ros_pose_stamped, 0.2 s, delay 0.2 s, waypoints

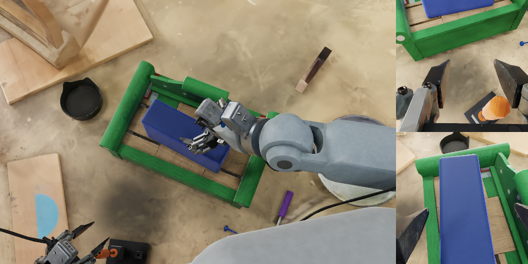R 387 16 305, 46 50 -74, 73 -68 0, 93. L 182 271 274, 46 -64 -62, -82 -58 -1, 49. Camera 109 56 1221, 26 -5 -96, -20 -98 0
right_pose: {position: {x: 0.3873, y: 0.0155, z: 0.3045}, orientation: {x: -0.854, y: -0.373, z: -0.333, w: 0.146}}
right_gripper: {position: 0.0928}
left_pose: {position: {x: 0.1822, y: 0.2713, z: 0.2740}, orientation: {x: 0.798, y: -0.416, z: 0.390, w: 0.196}}
left_gripper: {position: 0.0486}

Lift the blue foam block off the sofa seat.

right_pose: {position: {x: 0.3861, y: 0.0287, z: 0.3038}, orientation: {x: -0.848, y: -0.392, z: -0.324, w: 0.152}}
right_gripper: {position: 0.0923}
left_pose: {position: {x: 0.1314, y: 0.2903, z: 0.2765}, orientation: {x: 0.772, y: -0.476, z: 0.360, w: 0.220}}
left_gripper: {position: 0.0480}
